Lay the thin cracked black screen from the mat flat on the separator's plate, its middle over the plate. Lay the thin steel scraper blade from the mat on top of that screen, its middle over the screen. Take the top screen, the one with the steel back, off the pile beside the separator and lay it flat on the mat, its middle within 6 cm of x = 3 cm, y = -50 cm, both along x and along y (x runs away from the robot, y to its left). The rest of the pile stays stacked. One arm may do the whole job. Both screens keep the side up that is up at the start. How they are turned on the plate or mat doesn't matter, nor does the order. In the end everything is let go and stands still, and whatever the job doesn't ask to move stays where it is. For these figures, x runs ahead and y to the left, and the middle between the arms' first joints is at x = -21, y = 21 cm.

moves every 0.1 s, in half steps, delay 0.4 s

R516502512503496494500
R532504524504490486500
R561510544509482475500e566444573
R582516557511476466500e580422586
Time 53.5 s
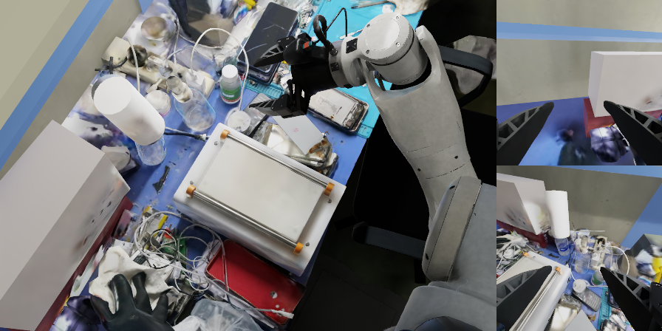C569 R505698364419558509509496600083e589688294 L416698242422526557559498581083e535691168

R604526570513474458500
R611528575514472455500
R613528579516470454500e544398579
R612530577513470454500e536392572
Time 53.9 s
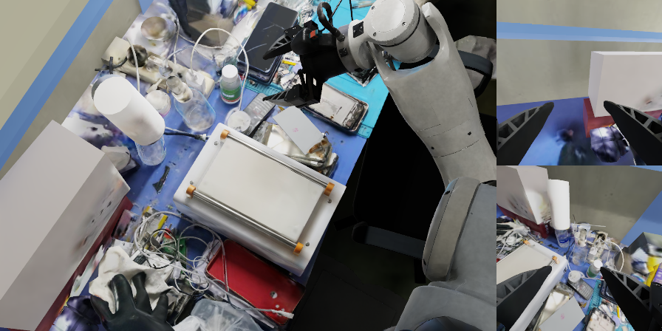C569 R513699370425566504498491600083e596682303 L416698242422526557559498581083e535691168

R615542575512472452500
R612546573513470454500
R607554568513470454500
R604558568513470454500e490420547
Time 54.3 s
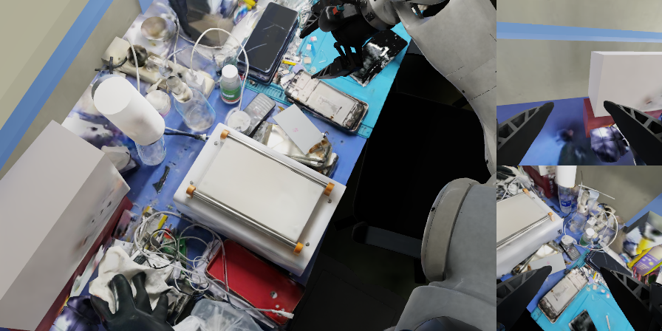C569 R534704385448586499473484595083e605664319 L416698242422526557559498581083e535691168

R602566564513470454500e482420546
R609570563514470451500
R592580549510476460500
R560576533506484474500
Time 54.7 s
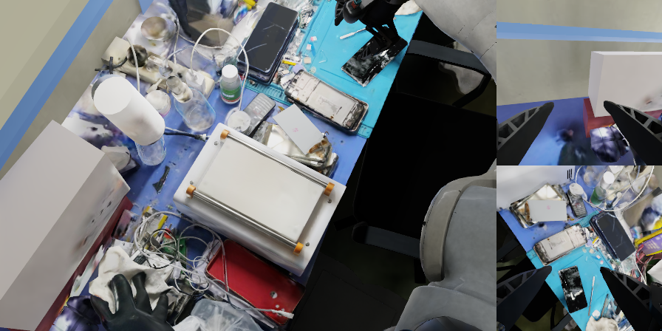C569 R555713400478598501448487584083e605649330 L416698242422526557559498581083e535691168

R544550521504492482500
R528546517501496490500
R510556513
R496548505
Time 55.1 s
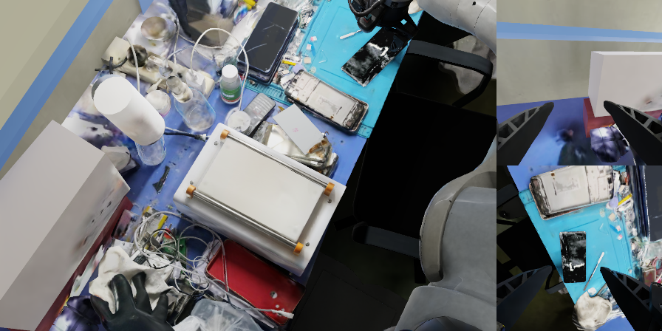C569 R572728412504600509430497572083e599638338 L416698242422526557559498581083e535691168

R494526506
R496510505
R497504499
hold
